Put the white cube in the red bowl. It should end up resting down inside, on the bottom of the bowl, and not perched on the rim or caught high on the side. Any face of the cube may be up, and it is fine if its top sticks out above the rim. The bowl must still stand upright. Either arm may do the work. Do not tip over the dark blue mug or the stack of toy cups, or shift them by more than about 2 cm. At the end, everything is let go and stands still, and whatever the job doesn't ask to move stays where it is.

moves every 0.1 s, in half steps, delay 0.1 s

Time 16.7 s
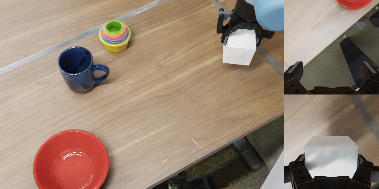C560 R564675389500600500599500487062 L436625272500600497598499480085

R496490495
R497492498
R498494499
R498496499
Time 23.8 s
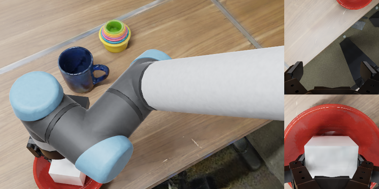C560 R465688316500600500599500487062 L436625272500600497598499480085

R502508501
R502506501
R502506501
R504504500
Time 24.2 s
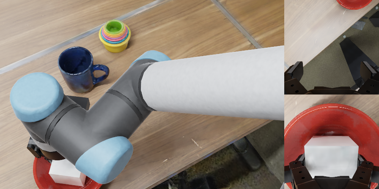C560 R465688316500600500599500487062 L436625272500600497598499480085

R504502500
R504502500
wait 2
R502500501500500500523
R502500501500500500523
R502500501500500500523
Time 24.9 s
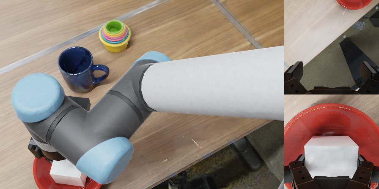C560 R465689316500600500599500487062 L436625272500600497598499480085

R500500500500500500523
R500500500500500500522
R500500500500500500507
hold
